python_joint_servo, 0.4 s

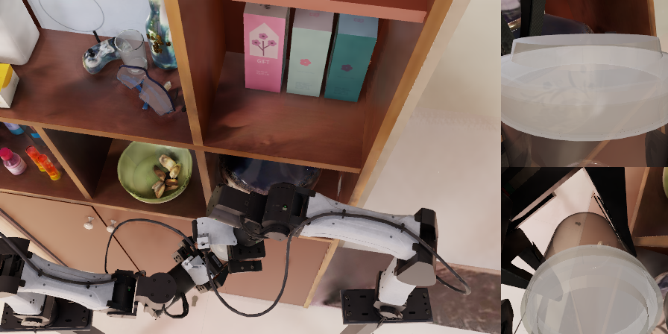R joints 76 94 99 -72 0 -22, 87 -39 236, 9 39 -92, 98 12 14, 97. L joints -94 90 40 38 -46 10, 93 -17 185, 67 -73 -15, -73 -60 -33, 75. Camera -243 -73 1215, 45 -1 -89, -2 -100 0
right.servo_j([1.331, 1.635, 1.723, -1.252, -0.005, -0.382])
right.gripper.move(0.097)
left.servo_j([-1.636, 1.572, 0.694, 0.658, -0.797, 0.177])
left.gripper.move(0.075)

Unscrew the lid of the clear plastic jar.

right.servo_j([1.329, 1.607, 1.819, -1.385, -0.004, -0.384])
right.gripper.move(0.098)
left.servo_j([-1.635, 1.566, 0.693, 0.645, -0.825, 0.179])
left.gripper.move(0.035)
